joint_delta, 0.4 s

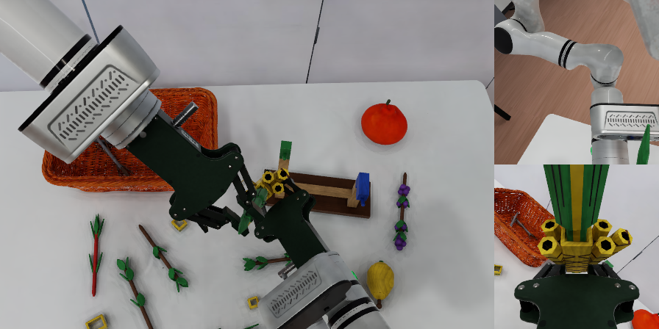R joints 28 100 5 94 113 64 -91, 402 -36 194, 89 43 -18, 46 -75 48, 24. L joints -74 -75 -46 -53 39 -87 126, 295 -8 339, -37 -67 -64, -48 73 -49, 14. Camera 110 -6 764, 50 -1 -87, -2 -100 0

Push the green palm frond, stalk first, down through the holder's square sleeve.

R500500500500499500500476 L491473506547508488522486
